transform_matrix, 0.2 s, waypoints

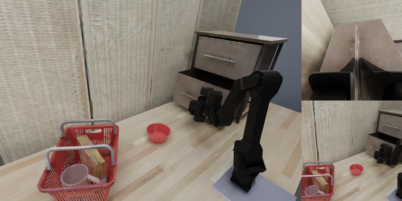R 367 -206 140, 82 -57 -11, 3 -16 99, 9. Camera -85 542 536, 67 -59 -45, -64 -77 6
matrix: 0.578 0.030 0.815 0.367 0.808 -0.156 -0.568 -0.206 0.110 0.987 -0.115 0.140; gripper: 0.009

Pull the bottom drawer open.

matrix: 0.574 0.029 0.819 0.366 0.810 -0.168 -0.562 -0.172 0.121 0.985 -0.120 0.138; gripper: 0.000
